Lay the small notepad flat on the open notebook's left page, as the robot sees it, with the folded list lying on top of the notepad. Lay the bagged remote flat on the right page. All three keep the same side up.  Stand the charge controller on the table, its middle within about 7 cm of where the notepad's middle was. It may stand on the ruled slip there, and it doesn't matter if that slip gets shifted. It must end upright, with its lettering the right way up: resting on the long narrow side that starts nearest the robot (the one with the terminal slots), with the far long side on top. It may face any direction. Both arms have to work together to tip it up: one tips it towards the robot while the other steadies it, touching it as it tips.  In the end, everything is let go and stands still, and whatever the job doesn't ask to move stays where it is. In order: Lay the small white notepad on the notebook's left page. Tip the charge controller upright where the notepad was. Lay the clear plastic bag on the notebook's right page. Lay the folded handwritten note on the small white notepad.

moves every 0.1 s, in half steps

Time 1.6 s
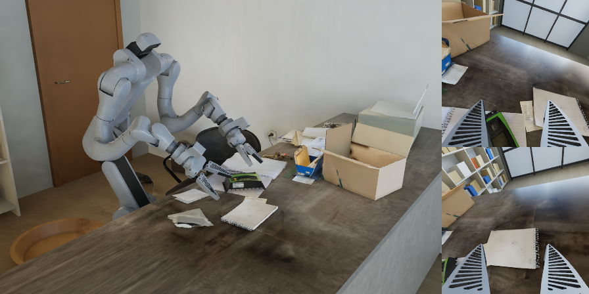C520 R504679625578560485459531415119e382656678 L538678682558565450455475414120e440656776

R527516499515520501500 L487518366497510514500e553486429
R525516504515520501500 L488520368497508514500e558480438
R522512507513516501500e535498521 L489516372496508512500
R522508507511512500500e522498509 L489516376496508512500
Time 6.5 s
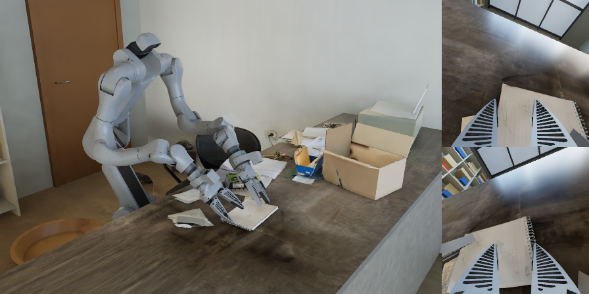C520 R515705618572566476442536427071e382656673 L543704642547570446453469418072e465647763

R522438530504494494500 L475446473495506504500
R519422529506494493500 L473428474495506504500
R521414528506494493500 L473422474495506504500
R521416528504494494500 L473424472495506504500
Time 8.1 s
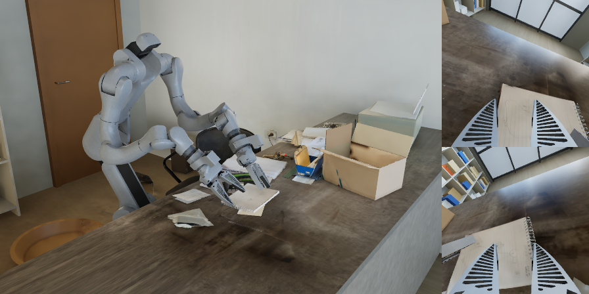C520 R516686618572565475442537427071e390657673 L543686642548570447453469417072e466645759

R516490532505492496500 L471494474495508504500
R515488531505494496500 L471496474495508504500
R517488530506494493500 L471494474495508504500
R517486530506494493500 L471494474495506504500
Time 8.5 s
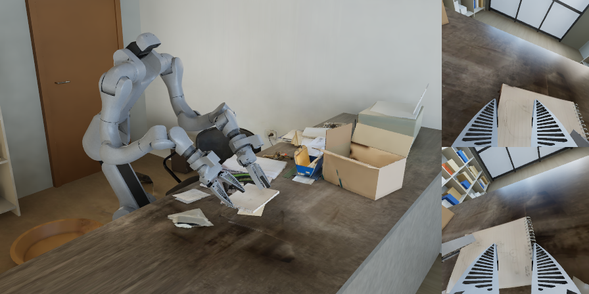C520 R515687618572565475442537427071e390657673 L543686642548570447453469417072e466645759

R517486530504492494500 L471494474495506504500
R517488530504492494500 L471494474495506504500
R518488532505494496500 L471494474495508504500
R517488530505494496500 L471494474495508504500
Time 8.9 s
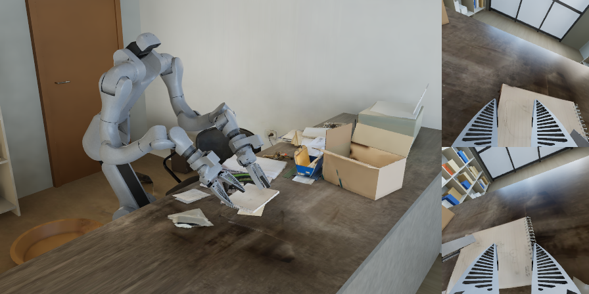C520 R515687618572565475442537427072e390657673 L543686642548570447453469417072e466645759

R518488532504492494500 L471494474495508504500
R518488532504492494500 L474494475495506504500
R518488532505494496500 L471494474495508504500
R516488532505494496500 L471494474495508504500
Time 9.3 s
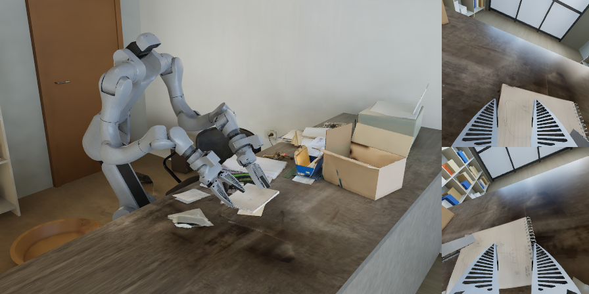C520 R515687618572565475442537428072e390657673 L543686642547570447453469417072e466645759

R518488532504492494500 L474494475495506504500
R518488532506492493500 L474494475495506504500
R517488534506492493500 L474494475495506504500
R516488532505494496500 L471494474495508504500
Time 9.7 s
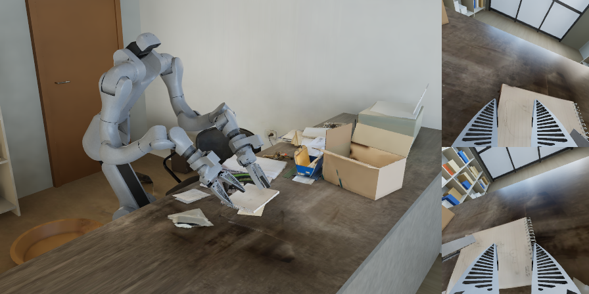C520 R516687618572565475442537427072e390657673 L543686642548570447453469417072e466645759

R516488532505494496500 L471494474495508504500
R518488532505492496500 L472494476495506504500
R519486534504492494500 L474494475497506503500
R518486532504492494500 L474494475495506504500
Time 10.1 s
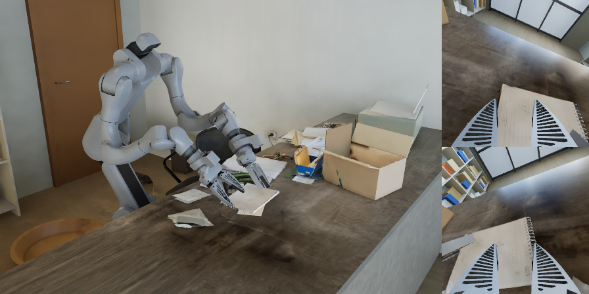C520 R515687618572565475442537427072e390657673 L543686642548570447453469417072e466645759

R518486532506494493500 L474494475495508504500
R518488532506494493500 L474496475495508504500
R518488532504492494500 L471496474495508504500
R518488532505492496500 L471494474495508504500
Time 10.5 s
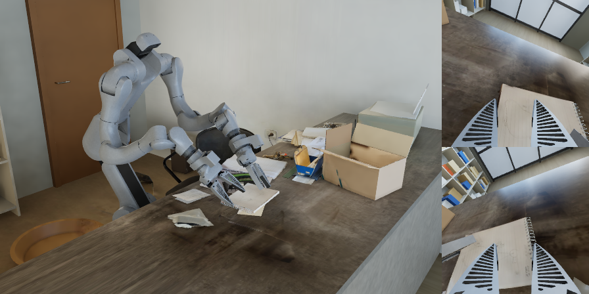C520 R516687618572565476442537427072e390657673 L543686642548570447453469417072e466645759

R516488532505494496500 L471494474495508504500
R518488532505494496500 L471494474495508504500
R517486530504492494500 L471494474495508504500
R517486530504492494500 L471494474495508504500
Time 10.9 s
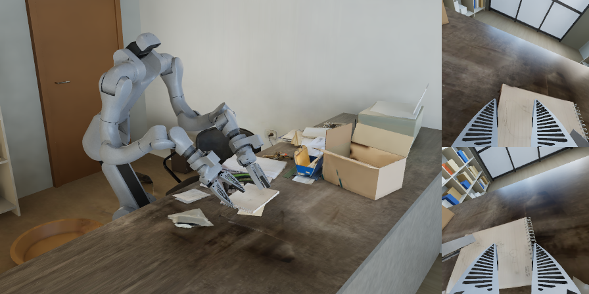C520 R516687618572565475442537427072e390657673 L543686642548570447453469417072e466645759

R518488532504492494500 L471494474495506504500
R518488532504494494500 L471494474495506504500
R518488532505494496500 L473494474495508504500
R516488532507494495500 L474494475495508504500
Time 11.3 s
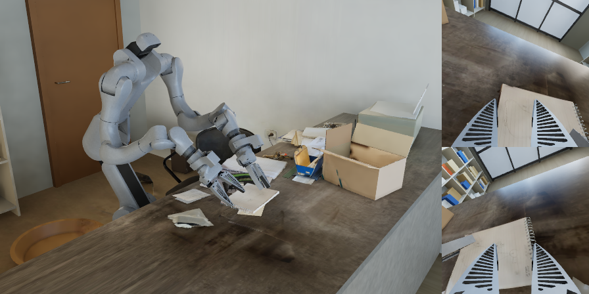C520 R515687618572565475442537428072e390657673 L543686642548570446453469417072e466645759

R519488534506492493500 L474494475495508504500
R518486532504492494500 L472496476495506504500
R518488532504492494500 L471496474495508504500
R515488531505494496500 L471494474495508504500
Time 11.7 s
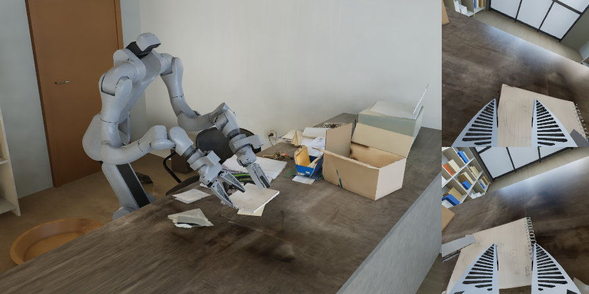C520 R516687618572565476442537427072e390657673 L543686642548570447453468417072e466645759

R515488531505494496500 L471494474497508503500
R516488532505494496500 L471494474497508503500
R518486532504492494500 L473494474495506504500
R520486531504492494500 L474496475495506504500
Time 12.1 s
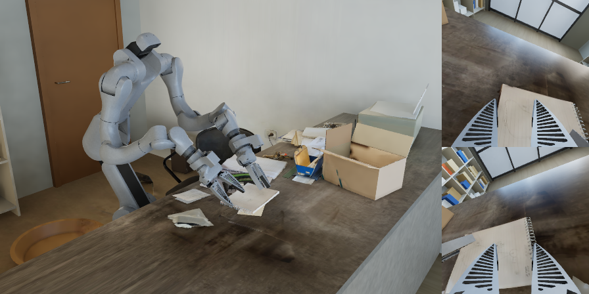C520 R515687618572565475442537428072e390657673 L543686642548570446453469417072e466645759

R520486531504492494500 L474496475495506504500
R518486532504492494500 L472496476495506504500
R518486532504494494500 L472496476495506504500
R518488532506494493500 L472496476497508503500
R519488534507492495500 L474494475497508503500
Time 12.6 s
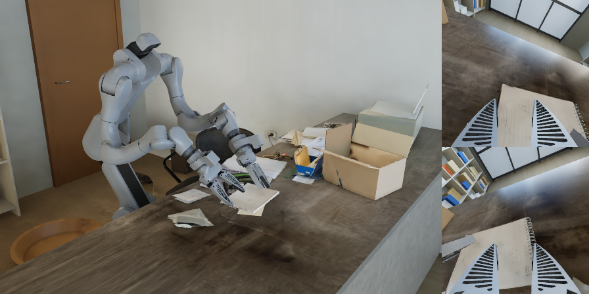C520 R515687618572565475442537428072e390657673 L543686642548570446453469417072e466645759

R519488534505492496500 L474494475497508503500
R518486532504492494500 L472496476495506504500
R518486532504494494500 L472498476495506504500
R520486544504492494500 L474496488495506504500
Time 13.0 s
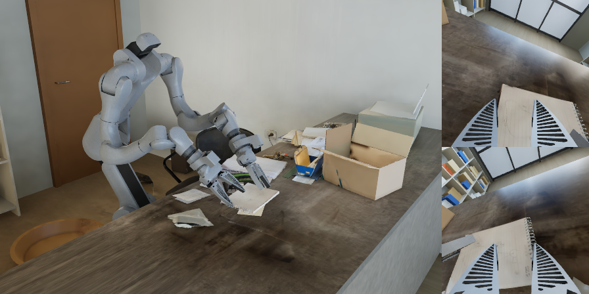C520 R516686618572565475442537427072e390657673 L543686642548570446453469417072e466646759

R523488556505490496500 L477494500495504504500
R528488583505484496500 L480496533497500503500
R533488603505482496500e491500505 L480498556498496505500
R537486623504478494500e491500510 L483500581496492506500
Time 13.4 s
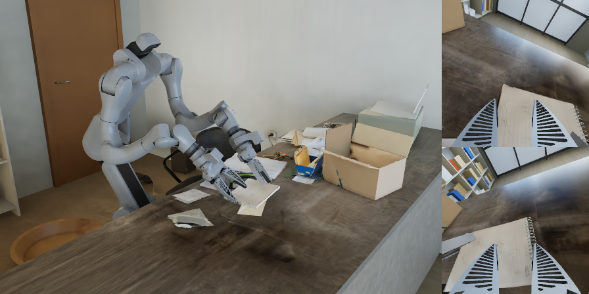C520 R519686630573565480447537424072e390657675 L546685655551570450459469414072e461649764

R538486633505478496500 L481500592495492504500
R539486641505476496500 L483500600495492504500
R541484640505476496500 L483500600495492504500
R541482640504476494500 L485500597495490504500
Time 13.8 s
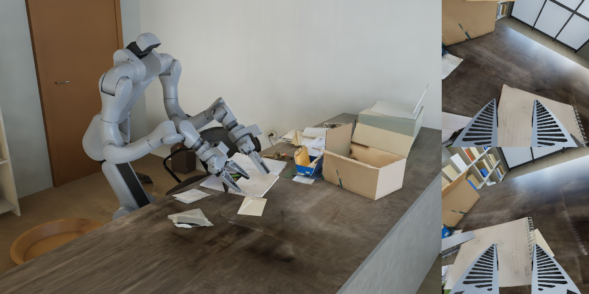C520 R524687652575565490457537418072e390656680 L549685680557569456470468410072e452654775

R541482640505478496500 L484500595497490503500
R539482641507482495500 L488500594497496503500
R537480642507484495500 L491500591495500504500
R533482643507490495500 L494500588494504502500
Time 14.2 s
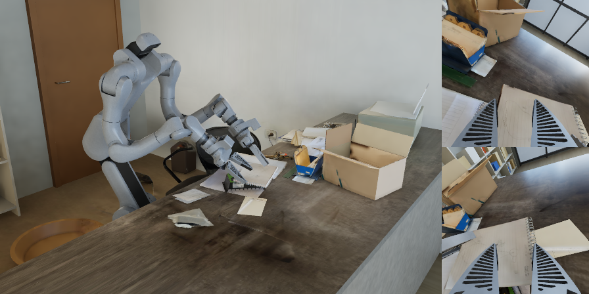C520 R530686676576565496464537414072e391655687 L551685706560570462478468408072e444655786

R533484641505494496500 L496500582494508502500
R530486645505498496500e502474587 L498500582496512501500
R530486645507498495500e500468594 L500500581496514501500e504474605
R525490655509498497500 L502502587496514501500e506460621
